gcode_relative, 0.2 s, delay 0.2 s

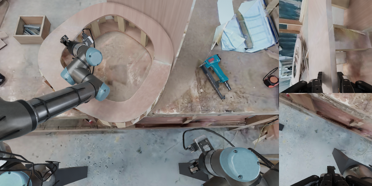R 64 -262 241, -1 0 -100, 40 -91 0, 0. L 689 353 144, 58 65 -49, -33 -36 -87, 32. Camera 80 -16 999, 34 -3 -94, -3 -100 2

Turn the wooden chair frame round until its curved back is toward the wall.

T2 G91 G1 X-1.2 Y-0.8 Z2.0 A0.2 B0.0 C0.0 S0.4
